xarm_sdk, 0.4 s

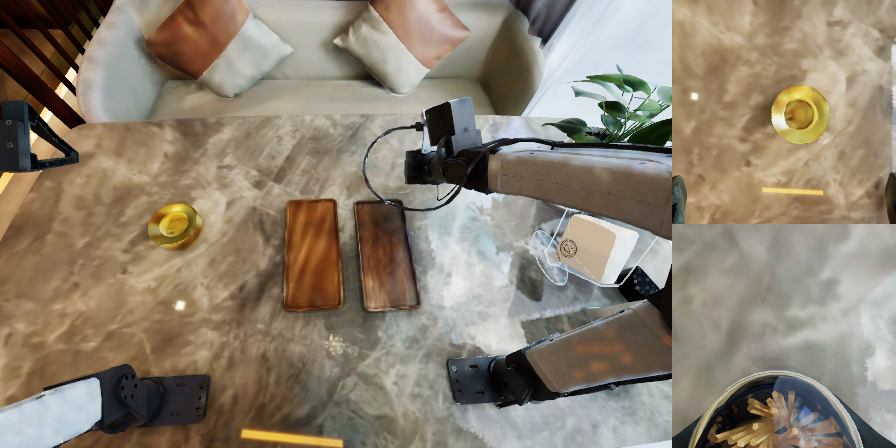R 426 -215 60, 61 -1 -79, 1 -100 1, 45. L 279 352 291, 44 -2 -90, 0 -100 2, 98. Camera 53 5 544, 44 -5 -90, -5 -100 3
right.set_servo_cartesian([425.8, -214.9, 60.0, 179.1, -37.9, 0.9])
right.set_gripper_position(386)
left.set_servo_cartesian([278.6, 351.5, 290.9, 178.6, -25.9, 0.8])
left.set_gripper_position(850)

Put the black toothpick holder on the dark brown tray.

right.set_servo_cartesian([427.1, -215.0, 75.3, 179.5, -38.7, 0.6])
right.set_gripper_position(0)
